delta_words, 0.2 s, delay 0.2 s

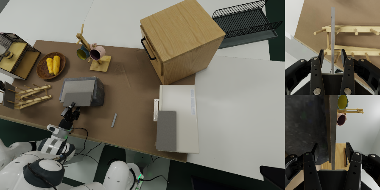R -569 795 242, 36 0 93, 0 -100 0, 59. L -1123 717 350, -26 96 -8, 92 27 30, 42. Camera 921, -14 93 34, 99 15 0

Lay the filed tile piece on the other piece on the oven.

R up 1 close 57 L close 1
